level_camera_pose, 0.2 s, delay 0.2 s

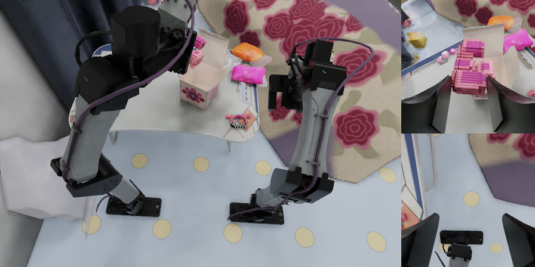R 279 601 434, 1 88 48, 100 2 -5, 87. L -41 386 460, 42 22 88, 87 19 -46, 47. Camera 638, 2 87 49, 100 -2 0
R570650358501588548600502495087 L490596365542522588587519454047

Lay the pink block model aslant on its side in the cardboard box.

L495605366538535585591504458002
